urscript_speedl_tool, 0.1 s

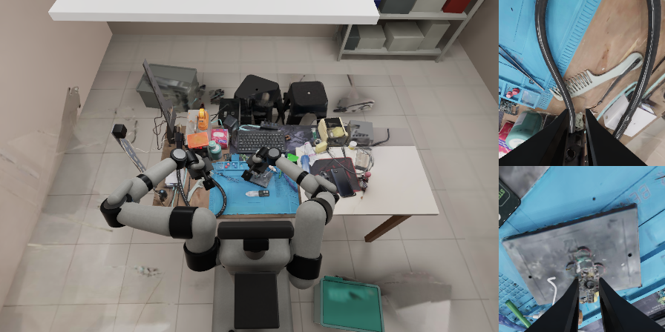R 41 1183 664, 0 100 1, -81 -1 59, 18. L -216 1067 575, -4 100 8, -87 0 -49, 15. Camera 1228, 0 86 51, 100 0 0

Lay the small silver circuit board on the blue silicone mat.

speedl(in_tool([0.192, 0.052, -0.003, -0.01, 0.00, -0.04]), a=5) # right
rq_move(222) # right
speedl(in_tool([0.000, 0.000, 0.000, 0.00, 0.00, 0.00]), a=5) # left
rq_move(207) # left
